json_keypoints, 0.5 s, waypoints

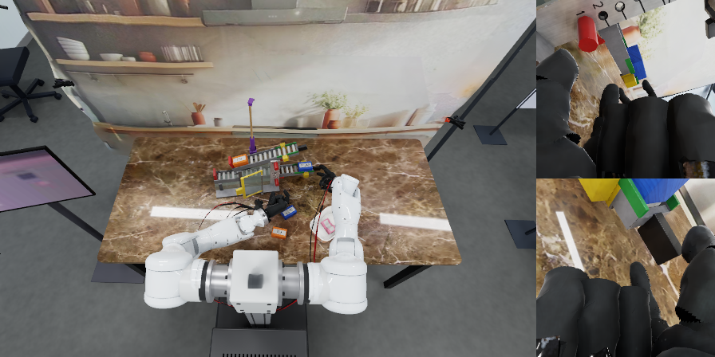R 619 -265 72, 91 40 0, 0 0 100, 46, tips -4 -111 212, 7 -175 199, -24 -127 100, -12 -128 91, 9 -120 81. L 500 -70 68, 97 1 -25, 7 -96 26, 37, tips -30 119 205, -17 162 197, -28 125 101, -16 123 93, 2 118 87. Camera -164 -33 1264, 53 1 -85, 3 -100 0
{"right": {"points": [509.6, -313.5, 71.6, 619.4, -264.9, 38.4, 619.5, -265.1, 104.9], "thumb": [-3.9, -110.9, 212.2], "index": [7.1, -175.5, 198.6], "middle": [-24.2, -126.9, 99.8], "ring": [-12.5, -128.5, 91.3], "little": [8.7, -120.0, 81.5]}, "left": {"points": [383.5, -70.7, 98.1, 501.8, -97.5, 75.8, 497.8, -42.5, 61.1], "thumb": [-29.6, 119.0, 204.9], "index": [-17.2, 162.4, 197.4], "middle": [-28.4, 125.4, 100.6], "ring": [-16.2, 122.6, 92.9], "little": [2.4, 117.6, 86.6]}}

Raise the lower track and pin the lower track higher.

{"right": {"points": [529.1, -300.4, 73.9, 638.8, -251.7, 41.1, 638.9, -251.9, 106.7], "thumb": [-3.9, -110.8, 212.2]}, "left": {"points": [383.5, -70.7, 98.1, 501.8, -97.0, 75.7, 497.8, -43.0, 61.3], "thumb": [-29.6, 118.9, 204.9], "index": [-17.3, 162.4, 197.5], "ring": [-16.3, 122.6, 92.8], "little": [2.3, 117.7, 86.5]}}
